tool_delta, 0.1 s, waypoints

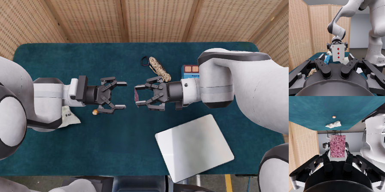R -28 627 258, -99 12 -5, 4 -4 -100, 52. L -86 642 265, 100 -2 -1, -1 1 -100, 85. Camera 868, -2 93 38, 100 2 0

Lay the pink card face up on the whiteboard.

R483489494504486496490 L487496527502497498500
